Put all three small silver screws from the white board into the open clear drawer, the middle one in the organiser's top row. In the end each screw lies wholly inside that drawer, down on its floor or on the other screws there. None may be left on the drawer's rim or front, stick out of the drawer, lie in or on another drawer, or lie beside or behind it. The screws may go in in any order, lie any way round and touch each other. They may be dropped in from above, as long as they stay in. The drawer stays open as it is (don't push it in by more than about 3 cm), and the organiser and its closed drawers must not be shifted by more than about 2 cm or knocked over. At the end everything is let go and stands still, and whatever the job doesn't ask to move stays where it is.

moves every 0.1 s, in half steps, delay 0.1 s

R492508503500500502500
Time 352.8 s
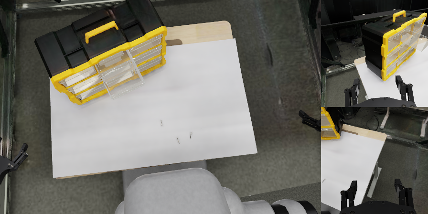C577 R605702299460557572588501548073e607696183 L392705274525525593597499475072e429692151

R485516507500498504500
R465538516499496508492e500492494
R452554525499494510492e500494496
R428582525493492512491
R412592532491490511495
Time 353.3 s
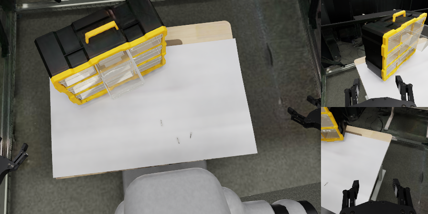C577 R593716305454556569586508551063e607698185 L392705274525525593597499475072e429692151

R398596531489488507493
R394596531488488501500
R388592524484484493494
R386590518485482489500
R385584512487476479493
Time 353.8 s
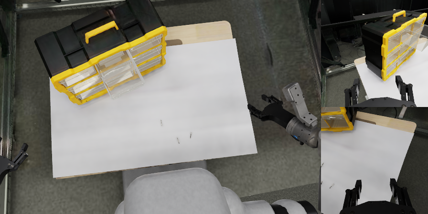C577 R570739311450565558581511558054e610702195 L392705274525525593597499475072e429692151

R387580506488472473495
R392566502494466470493
R400558499496460466500
R412548494501456464493
R422538497505452464500
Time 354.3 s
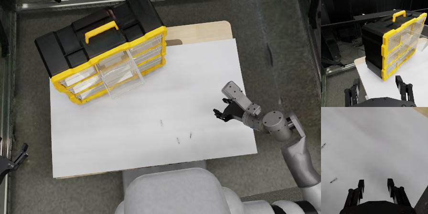C577 R546757311458582539560493579044e617704219 L392705274525525593597499475072e429692151

R430532495504450466494e513482623
R438526496506450468500
R446522496508448470493
R448520494506446472495
R454516497506446472493
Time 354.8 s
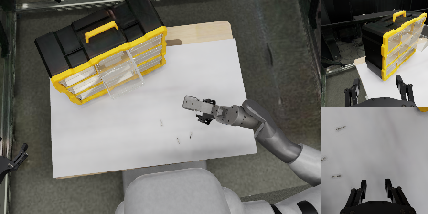C577 R531765308468591526515478596034e617701246 L392705274525525593597499475072e429692151

R454514497508446476500
R456512497508444478493
R458514493506444478500
R460510495508444478494
R460510495505444480500
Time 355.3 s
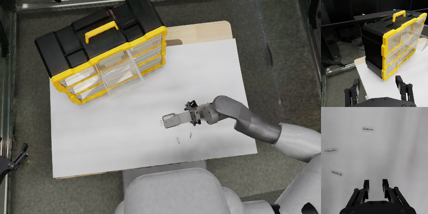C577 R520769306477596517461475589025e609697265 L392705274525525593597499475072e429692151

R462510495505444482493
R464510495505444482495
R466510494503444482500
R464508495503444484500e450466559
R466508496503442484500e448460558
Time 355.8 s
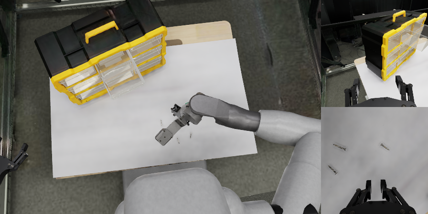C577 R511772303484598509419482556019e597694278 L392705274525525593597499475072e429692151

R468506500503442484500
R466508496501442486500
R466510496499442486500
R468508496499448486500e433462541
R466508496499452488500e431454541
